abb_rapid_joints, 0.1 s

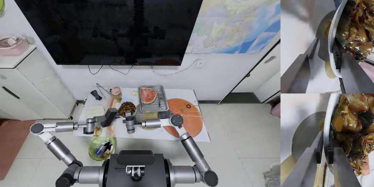R joints 18 117 -4 -67 66 80 -4, 434 87 82, 67 15 -73, 71 16 69, 7. L joints -41 48 37 -131 -72 33 -147, 445 165 86, 47 -50 -72, 52 -50 69, 19. Camera -46 -18 1027, 63 0 -78, 0 -100 0
T_ROB_R: MoveAbsJ [18.0,117.2,-3.8,-66.8,66.0,80.1,-4.0], vmax, fine, tool0;
T_ROB_R: g_MoveTo 6.9;
T_ROB_L: MoveAbsJ [-41.1,47.9,36.6,-131.0,-71.6,32.7,-146.5], vmax, fine, tool0;
T_ROB_L: g_MoveTo 19.2;

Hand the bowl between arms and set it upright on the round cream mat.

T_ROB_R: MoveAbsJ [18.1,117.4,-4.2,-67.8,65.2,79.8,-2.7], vmax, fine, tool0;
T_ROB_R: g_MoveTo 0.0;
T_ROB_L: MoveAbsJ [-36.2,46.6,34.3,-130.8,-66.0,33.1,-148.2], vmax, fine, tool0;
T_ROB_L: g_MoveTo 18.1;
